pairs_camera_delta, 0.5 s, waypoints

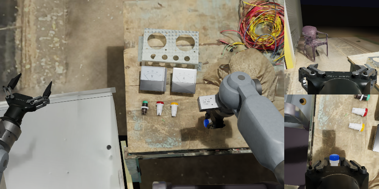R 223 98 1209, -10 35 93, -12 -93 34, 26. L -330 -54 1103, 27 -78 57, 96 25 -11, 102. Camera 1227, 0 -34 -94

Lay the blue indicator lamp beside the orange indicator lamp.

R: position x=-25 y=-28 z=+17 rotation rx=-0.3 ry=+13.7 rz=+40.2 grip=-26
